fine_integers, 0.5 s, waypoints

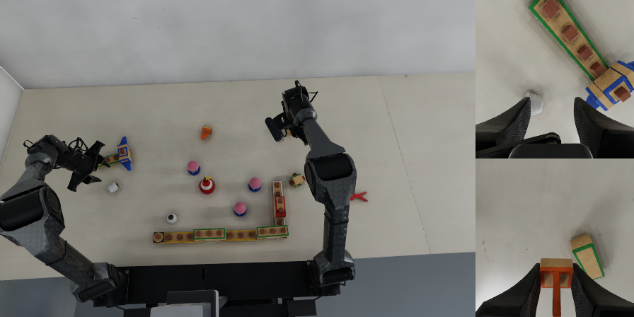R 453 -273 89, 8 -19 -98, 94 35 1, 31. L 340 371 73, 9 -23 -97, 84 -50 19, 46. Camera -40 -48 1013, 40 -3 -92, -5 -100 1
45288,-27272,8887,16862,24338,-1696,3077,34046,37055,7345,25287,14121,-543,4568

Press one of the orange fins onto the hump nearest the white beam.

32993,-19013,10876,19223,24523,-1882,0,29843,38020,6290,18381,19373,-3334,4614
